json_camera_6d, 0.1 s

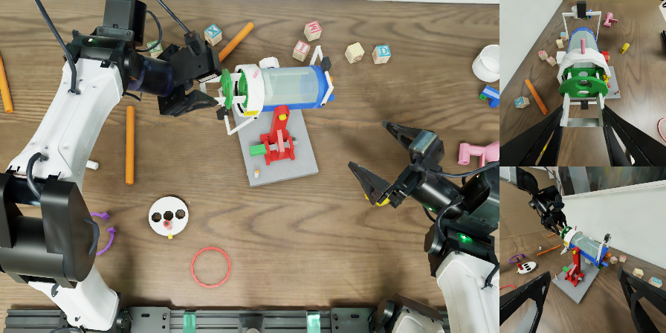R 203 -32 689, -74 -61 30, 67 -70 23, 92. L -73 -138 744, 72 5 70, 19 94 -27, 50. Camera 856, 4 -31 -95
{"right": {"position": [0.203, -0.032, 0.689], "rotation": [-0.070, -0.375, -0.924, 0.673, -0.702, 0.234], "gripper": 0.092}, "left": {"position": [-0.073, -0.138, 0.744], "rotation": [0.671, -0.326, -0.666, 0.194, 0.944, -0.267], "gripper": 0.050}}

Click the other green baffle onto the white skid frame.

{"right": {"position": [0.203, -0.032, 0.689], "rotation": [-0.070, -0.375, -0.924, 0.672, -0.702, 0.234], "gripper": 0.093}, "left": {"position": [-0.085, -0.135, 0.750], "rotation": [0.611, -0.328, -0.720, 0.163, 0.943, -0.291], "gripper": 0.008}}
